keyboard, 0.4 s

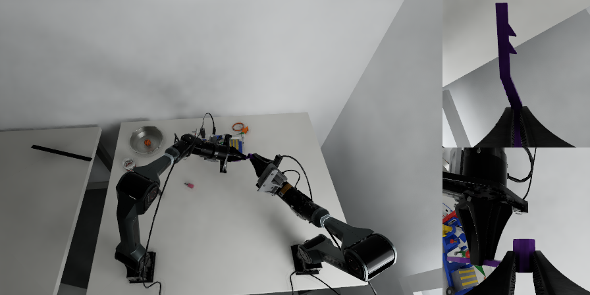R 119 768 479, -62 2 78, 41 -84 34, 18. L 74 818 517, 89 45 5, 15 -40 90, 8. Camera 1029, 0 82 57, 100 1 0

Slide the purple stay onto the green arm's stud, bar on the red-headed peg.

R> x18 L> z13
